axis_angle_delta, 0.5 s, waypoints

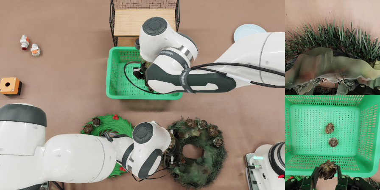R 315 -15 185, -1 0 -100, 3 -100 0, 39. L 48 -141 37, -2 -44 -90, 100 -4 0, 89. Camera -83 5 1051, 36 1 -93, -1 -100 -2

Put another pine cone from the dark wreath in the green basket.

right position: 2.2 4.5 -10.0; rotation: 0.53 -0.84 -0.07 2.4; gripper: 0.0
left position: 0.1 0.7 -1.6; rotation: 1.00 0.00 0.09 1.4; gripper: 8.9
